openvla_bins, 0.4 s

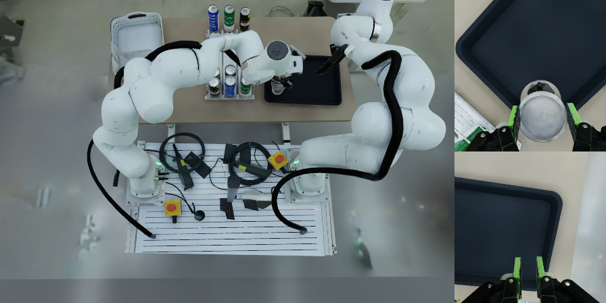R 501 -423 1135, 0 25 97, 100 -8 3, 19. L 244 -326 1161, 22 2 97, 71 68 -18, 65. Camera 1151, 0 -24 -97

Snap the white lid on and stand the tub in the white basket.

128 128 128 128 128 128 59 135 122 135 128 128 128 74
